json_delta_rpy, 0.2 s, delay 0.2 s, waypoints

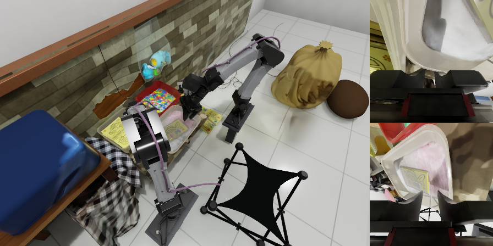R 199 -84 318, 39 38 -84, -23 -84 -49, 41. L 267 172 281, 2 -4 -100, -94 -35 0, 24. Camera -129 400 1032, 35 -50 -79, -82 -57 -1

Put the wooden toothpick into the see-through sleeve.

{"right": {"position": {"x": 0.0, "y": 0.1, "z": -1.9}, "rotation": {"roll": -0.1, "pitch": 0.0, "yaw": -0.1}, "grip": 0.47}, "left": {"position": {"x": -1.4, "y": 1.4, "z": -5.9}, "rotation": {"roll": 0.4, "pitch": 0.4, "yaw": 1.0}}}
